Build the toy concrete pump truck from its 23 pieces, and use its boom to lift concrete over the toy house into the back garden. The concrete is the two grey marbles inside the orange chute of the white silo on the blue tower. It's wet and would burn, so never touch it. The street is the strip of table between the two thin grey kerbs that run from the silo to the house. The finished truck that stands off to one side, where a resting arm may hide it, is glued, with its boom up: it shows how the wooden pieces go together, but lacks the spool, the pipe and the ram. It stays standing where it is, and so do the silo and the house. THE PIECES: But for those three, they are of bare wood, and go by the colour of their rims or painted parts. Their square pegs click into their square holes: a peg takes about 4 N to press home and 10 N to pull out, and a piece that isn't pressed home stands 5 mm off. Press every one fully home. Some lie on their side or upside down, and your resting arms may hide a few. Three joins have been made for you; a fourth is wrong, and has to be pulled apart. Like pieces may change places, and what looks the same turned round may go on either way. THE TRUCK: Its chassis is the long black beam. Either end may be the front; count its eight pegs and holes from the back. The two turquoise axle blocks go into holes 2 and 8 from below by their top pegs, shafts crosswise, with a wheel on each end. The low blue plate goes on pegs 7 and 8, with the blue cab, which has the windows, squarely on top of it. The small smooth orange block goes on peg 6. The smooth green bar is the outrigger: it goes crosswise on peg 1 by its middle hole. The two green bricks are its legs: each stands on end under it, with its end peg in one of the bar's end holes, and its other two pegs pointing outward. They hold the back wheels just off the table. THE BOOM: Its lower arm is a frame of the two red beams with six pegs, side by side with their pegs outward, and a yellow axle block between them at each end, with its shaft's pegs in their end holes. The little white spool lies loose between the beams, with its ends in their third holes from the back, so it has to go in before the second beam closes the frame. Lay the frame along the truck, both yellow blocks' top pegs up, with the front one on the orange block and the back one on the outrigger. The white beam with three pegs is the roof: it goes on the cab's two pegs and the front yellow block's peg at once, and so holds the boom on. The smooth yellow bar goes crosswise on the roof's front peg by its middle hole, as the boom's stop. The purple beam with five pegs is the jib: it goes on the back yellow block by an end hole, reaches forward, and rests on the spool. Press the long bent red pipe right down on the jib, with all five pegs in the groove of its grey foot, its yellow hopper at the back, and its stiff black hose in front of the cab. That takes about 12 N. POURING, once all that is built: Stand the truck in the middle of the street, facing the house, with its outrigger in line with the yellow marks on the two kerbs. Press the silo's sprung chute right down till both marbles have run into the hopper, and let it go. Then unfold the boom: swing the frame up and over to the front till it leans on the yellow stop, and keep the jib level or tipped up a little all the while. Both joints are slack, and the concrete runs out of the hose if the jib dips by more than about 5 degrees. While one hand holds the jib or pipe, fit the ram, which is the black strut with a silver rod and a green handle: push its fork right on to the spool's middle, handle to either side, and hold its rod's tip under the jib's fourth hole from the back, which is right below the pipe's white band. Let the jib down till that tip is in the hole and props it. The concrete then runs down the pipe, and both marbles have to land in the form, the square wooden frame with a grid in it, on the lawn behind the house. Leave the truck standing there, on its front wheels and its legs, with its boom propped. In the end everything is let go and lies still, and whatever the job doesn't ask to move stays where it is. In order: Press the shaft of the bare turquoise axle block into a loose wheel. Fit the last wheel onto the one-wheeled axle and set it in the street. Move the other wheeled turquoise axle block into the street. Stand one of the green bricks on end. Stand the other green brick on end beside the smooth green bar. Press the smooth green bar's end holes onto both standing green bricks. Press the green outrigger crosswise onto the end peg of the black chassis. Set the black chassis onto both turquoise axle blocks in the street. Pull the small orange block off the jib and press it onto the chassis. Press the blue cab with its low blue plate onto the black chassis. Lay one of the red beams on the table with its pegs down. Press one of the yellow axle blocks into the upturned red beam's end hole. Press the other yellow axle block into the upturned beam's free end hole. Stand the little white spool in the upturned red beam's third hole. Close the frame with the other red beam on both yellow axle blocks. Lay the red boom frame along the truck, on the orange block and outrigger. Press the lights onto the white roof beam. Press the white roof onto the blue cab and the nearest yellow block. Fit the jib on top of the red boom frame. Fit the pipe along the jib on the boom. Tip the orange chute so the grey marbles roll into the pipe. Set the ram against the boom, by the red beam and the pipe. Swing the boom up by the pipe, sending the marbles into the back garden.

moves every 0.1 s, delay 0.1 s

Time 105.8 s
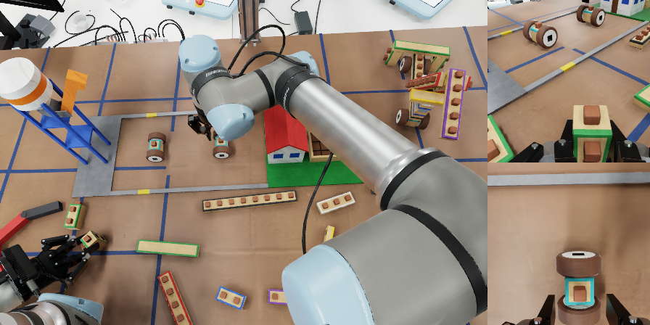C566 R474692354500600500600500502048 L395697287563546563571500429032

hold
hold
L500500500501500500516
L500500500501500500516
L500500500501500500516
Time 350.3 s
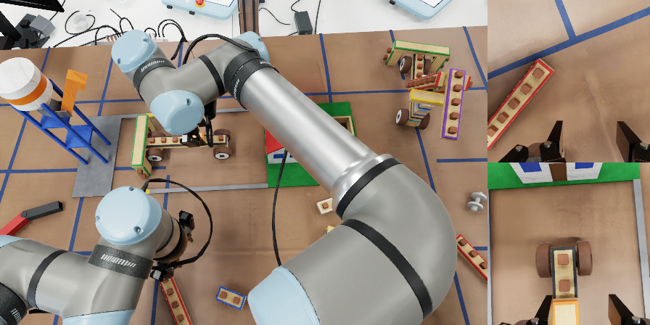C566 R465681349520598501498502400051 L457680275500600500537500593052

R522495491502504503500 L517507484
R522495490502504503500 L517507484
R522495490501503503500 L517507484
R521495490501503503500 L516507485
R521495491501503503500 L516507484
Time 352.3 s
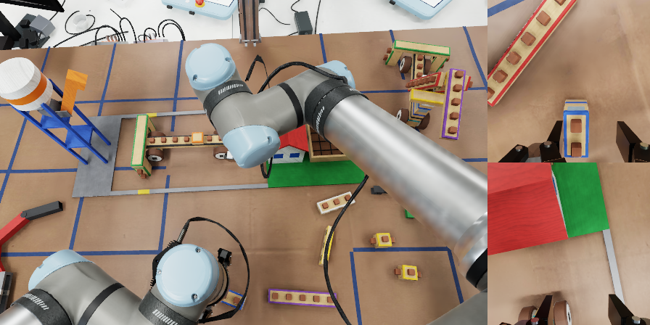C566 R491676337509599505483507402051 L476687257500600500537500593052

R521496491502503503500 L511505488
R522496491501503503500 L509504491
R522497490501503503500 L507504493
R522497490501504503500 L506503494
R522497490502504503500 L505503495
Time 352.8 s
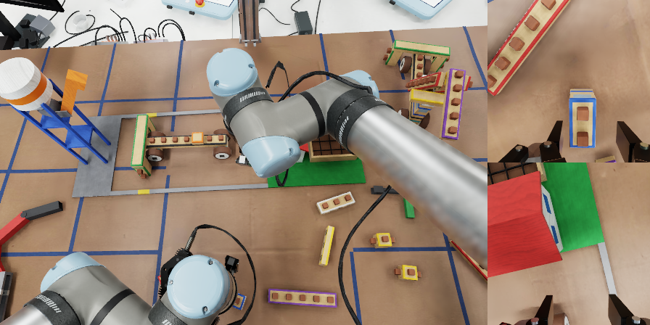C566 R497675334507600506480508402051 L480688254500600500537500593052

R523497490502504503500 L505502495
R523497490502504503500 L505502495
R522497490502503503500 L504502495
R522498490501503503500 L503501496
R522498490501503503500 L502501498
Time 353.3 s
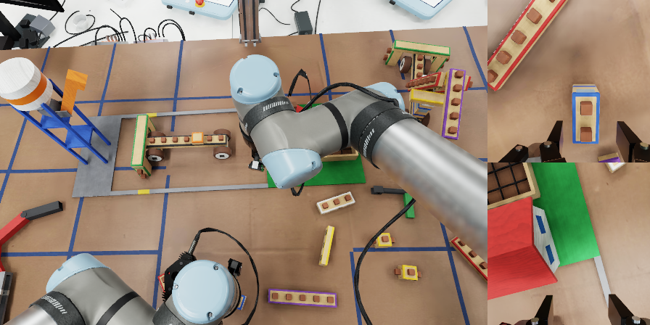C566 R504675330504600508476509403051 L481689252499600500537500593052

R522499490501503503500 L501501499
R522499490502504503500
R522499490502504503500
R522499490502504503500
R523499490502504503500
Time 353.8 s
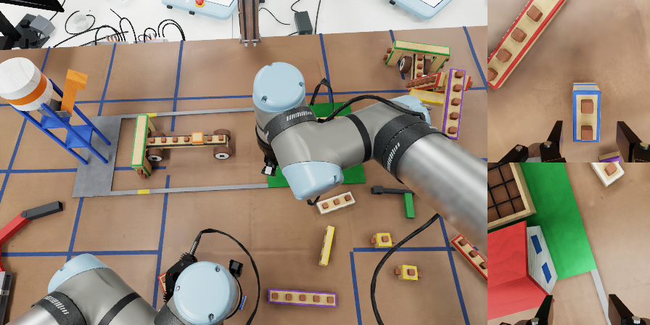C566 R510674327501600509472509404051 L482689252499600500537500593052

R522499490502503503500
R522499490502503503500
R522499490501503503500
R522499490501503503500
R523499490501504503500
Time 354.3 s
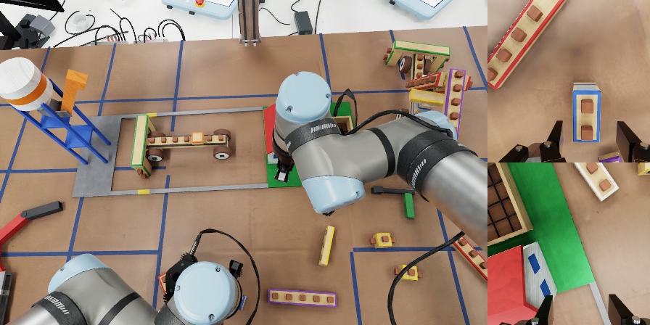C566 R517674324499599511468510406051 L482689252499600500537500593052

R523499490502504503500
R523499490502504502500
R523499490502504502500
R522499490502503502500
R522499490502503503500
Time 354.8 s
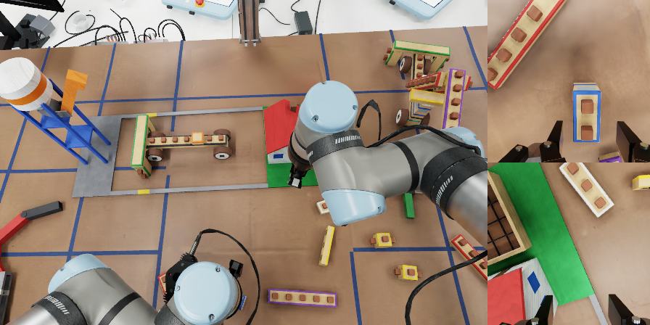C566 R523674321497599513464511407051 L482689252499600500537500593052

R522499490501503503500
R522499490501503503500
R522499490501504503500
R522499490502504503500
R522499490502504503500
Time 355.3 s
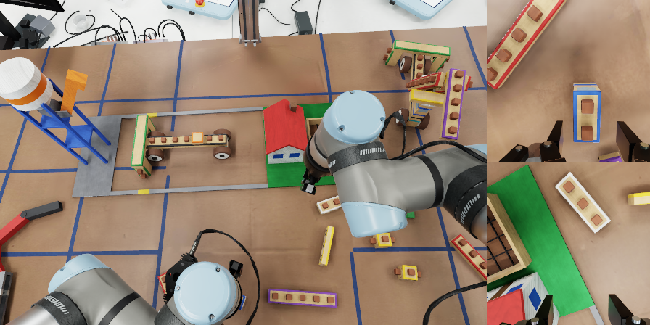C566 R530674318494599514461511408051 L482689252499600500537500593052

R523499490502503503500
R522500490502503503500
R522500490502503503500
R522500490502503503500
R522499490501504503500
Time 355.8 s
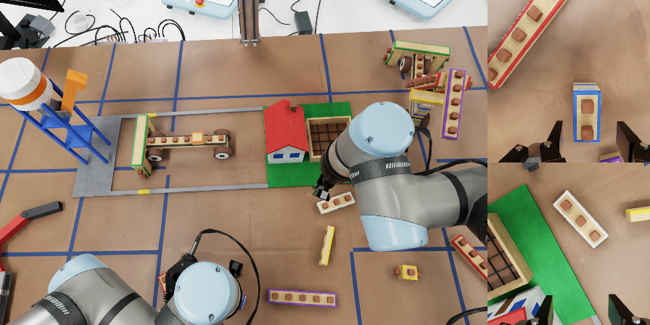C566 R537674314492598516458511410051 L481689252499600500537500593052

R522499490501504503500
R522499490501504503500
R523499490502503503500
R523500490502503503500
R522500490502503503500
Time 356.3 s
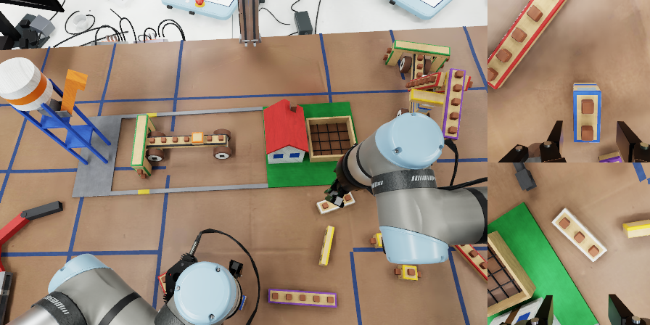C566 R543674311490598518454511412051 L481689252499600500537500593052

R522500490502503503500
R522499490502504503500
R522499490501504503500
R522499489501504503500
R522500489501504503500
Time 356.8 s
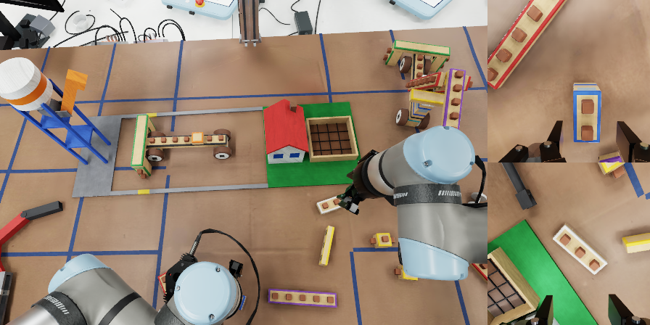C566 R550674308487597520450511414051 L481689252499600500537500593052

R522500489501503503500
R523500489502503502500
R522500490502503502500
R522500490502503502500
R522500490502504503500
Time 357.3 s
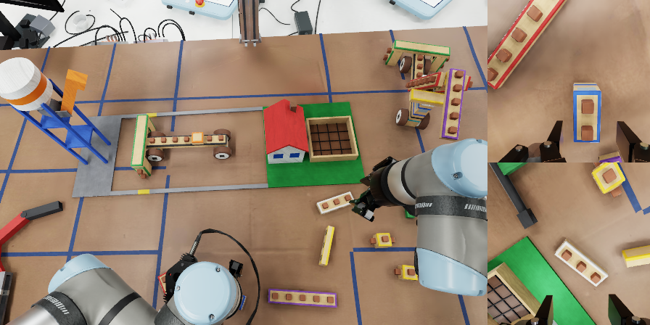C566 R556674305485597522447511416051 L481689252499600500537500593052

R522500490501504503500
R522500489501504503500
R522500489501503503500
R522500489501503503500
R523500489502503503500
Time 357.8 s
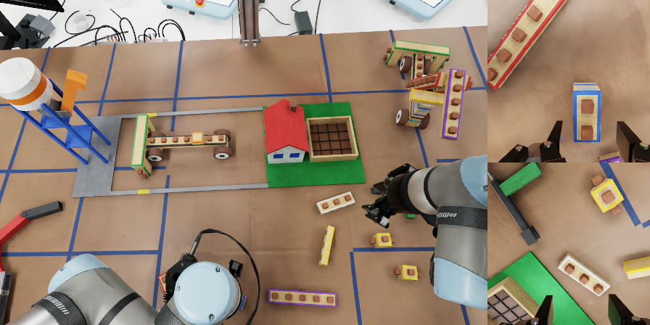C566 R563674302484596524444511418051 L481689252499600500537500593052

R522500490502503503500
R522500490502504503500
R522500490502504503500
R522500490501504503500
R522500490501504503500
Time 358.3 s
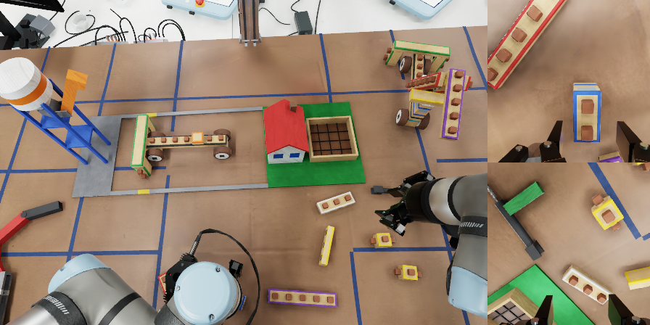C566 R570674298482595526441510420051 L481689252499600500537500593052

R522500489501503503500
R522500489501503503500
R522500489502503503500
R522500490502503503500
R522501490502504503500
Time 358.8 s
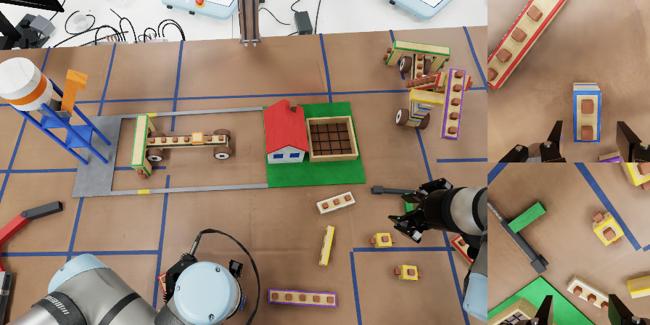C566 R576674295480594528437510423051 L481689252499600500537500593052

R522501490502504502500
R522502490501504502500
R522503490501504503500
R522504490501503503500
R522504490501503503500
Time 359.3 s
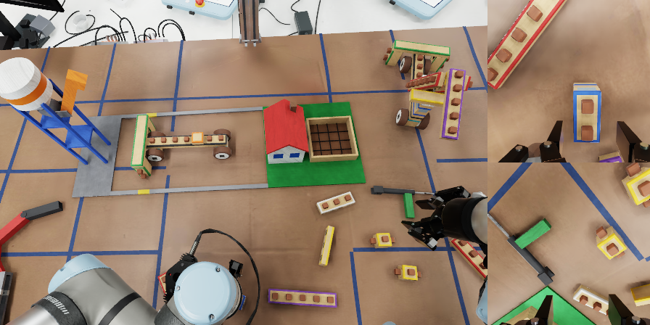C566 R583674292478593530434509425051 L481689252499600500537500593052

R521504489502503503500
R520503490502503503500
R520505490502504503500
R520506491502504503500
R520507491501504503500
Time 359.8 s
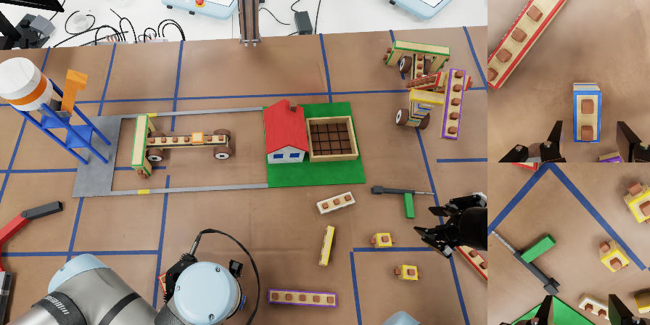C566 R589676289476591533432508428051 L481689252499600500537500593052

R520508491501504503500
R520509490501503503500
R520509490501503503500
R520509490502503502500
R520509491502503502500
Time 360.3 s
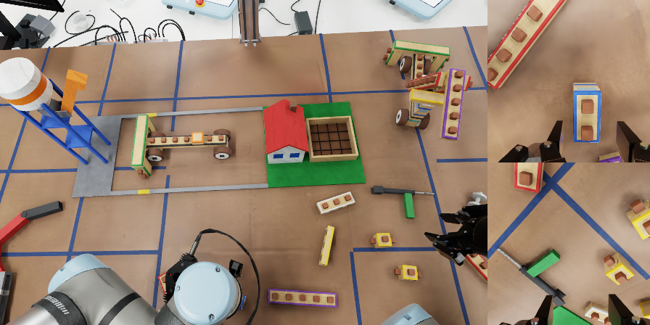C566 R595678286475590535429507430051 L481689252499600500537500593052

R520509491502503502500
R520509491502504503500
R520509491501504503500
R520509491501504503500
R520510490501504503500
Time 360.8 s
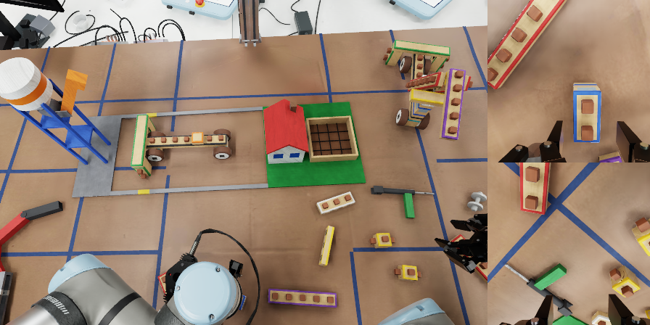C566 R601681283474589537426507433051 L481689252499600500537500593052

R520510490501503503500
R520510490502503503500
R519510491502503503500
R519510491502503503500
R519510491501504503500
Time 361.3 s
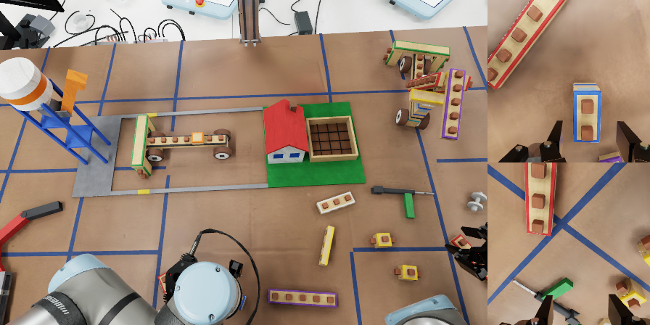C566 R608684280473588540424505436051 L481689252499600500537500593052

R520510491501504503500
R520510491501504503500
R520510491501504503500
R520510491502503503500
R520510490502503503500
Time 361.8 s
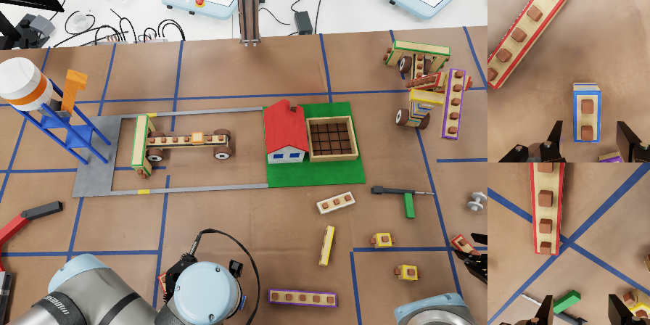C566 R613686277472586542421504439051 L481689252499600500537500593052

R520509491502503503500
R519509491502503503500
R518509491501503503500
R518508492501503502500
R517508493501503502500
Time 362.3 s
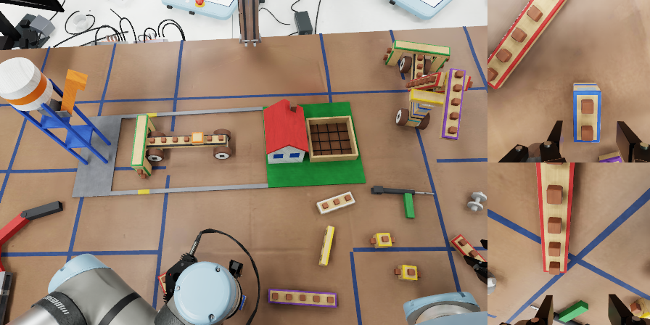C566 R619689274470585544419502441051 L481689252499600500537500593052

R516507493501503502500
R515506494501503501500
R514505495
R512504495501502501500
R511504496
